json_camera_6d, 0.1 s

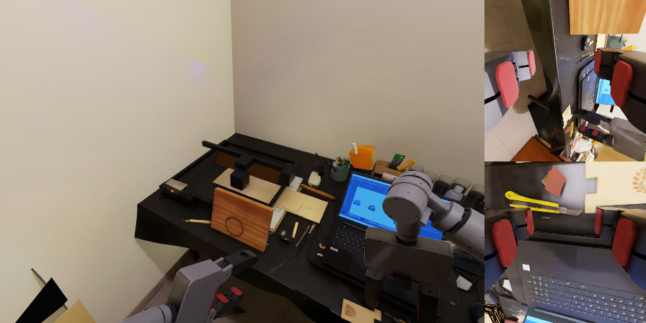R 465 443 695, 20 88 44, -83 -8 55, 106. L 5 359 723, 55 13 82, 37 -92 -10, 106. Base. Camera 802, -1 -83 -56
{"right": {"position": [0.465, 0.443, 0.695], "rotation": [-0.514, 0.477, -0.713, -0.833, -0.081, 0.547], "gripper": 0.106}, "left": {"position": [0.005, 0.359, 0.723], "rotation": [-0.745, -0.366, 0.558, 0.375, -0.921, -0.104], "gripper": 0.106}, "base": [0.000, 0.000, 0.000]}

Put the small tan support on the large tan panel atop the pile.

{"right": {"position": [0.463, 0.445, 0.701], "rotation": [-0.508, 0.486, -0.712, -0.837, -0.082, 0.541], "gripper": 0.106}, "left": {"position": [0.006, 0.359, 0.723], "rotation": [-0.744, -0.368, 0.557, 0.377, -0.920, -0.105], "gripper": 0.106}, "base": [0.000, 0.000, 0.000]}
